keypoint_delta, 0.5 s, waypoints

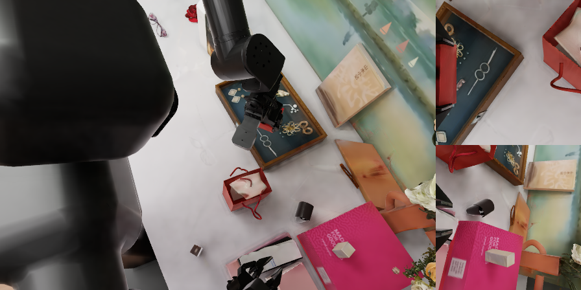R 125 732 -10, 65 53 55, 64 0 -77, 25. L 131 750 377, 15 98 9, -88 9 47, 65. Camera 936, 0 93 38, 100 0 0

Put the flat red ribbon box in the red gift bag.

R500500500497500503503500497 L489418510500491357491471401
